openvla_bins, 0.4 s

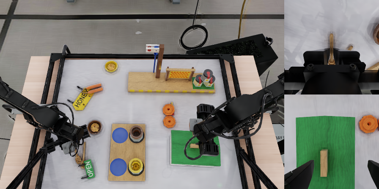R 209 149 814, -27 40 88, 5 -91 42, 67. L -303 237 969, 12 67 73, 92 -36 18, 7. Camera 1000, 1 -43 -90

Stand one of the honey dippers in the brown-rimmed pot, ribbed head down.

128 128 128 128 128 128 218 129 118 106 127 129 128 0
